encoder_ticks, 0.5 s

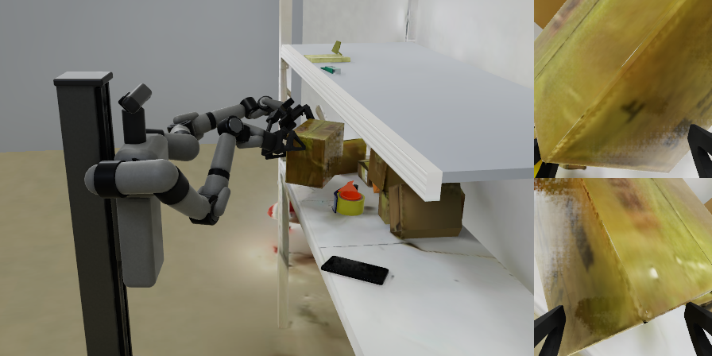R joints -7 -42 -69 -94 -37 83 -3, 468 313 196, 79 44 -43, 61 -65 46, 90. L joints 9 83 38 -82 45 -18 -78, 518 500 203, 66 -58 -47, -74 -41 -53, 90. Torso joints 419. Base. Camera 427 -1640 814, -2 94 -34, 100 2 0
1966,1565,1266,982,1622,2995,2018,90,2150,2988,2477,1116,2565,1842,1166,90,419,0,0,2048

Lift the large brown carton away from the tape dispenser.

1832,1761,1365,759,1628,3015,1858,89,2265,2951,2647,899,2524,2035,1270,89,419,0,0,2049
